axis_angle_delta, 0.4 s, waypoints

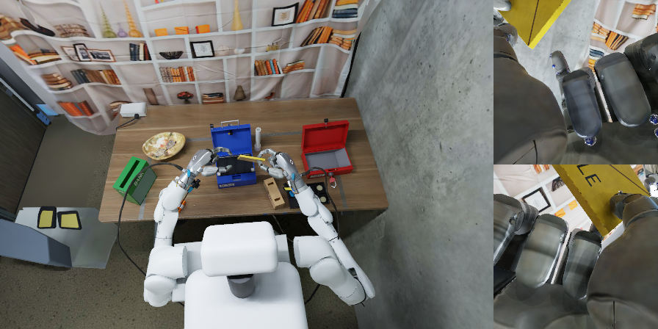R 414 -95 350, 37 89 -27, -89 26 -37, 5, tips -49 -153 230, -49 -164 230, -27 -142 136, -6 -143 132, 16 -145 129. L 412 24 356, 6 -93 -37, 94 -7 32, 40, tips -51 144 228, -50 195 228, -21 153 127, 0 156 123, 20 157 118. Camera -143 -14 1345, 47 -3 -88, -8 -100 -1

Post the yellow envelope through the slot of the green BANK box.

right position: 0.0 0.0 0.1; rotation: 0.12 -0.99 0.12 0.2; gripper: 0.0; thumb: 0.0 0.1 0.0; middle: 0.0 0.0 0.0
left position: 1.0 -5.1 0.7; rotation: -0.06 -0.27 -0.96 0.6; gripper: 4.2; thumb: 0.0 0.1 0.0; index: 0.0 0.0 0.0
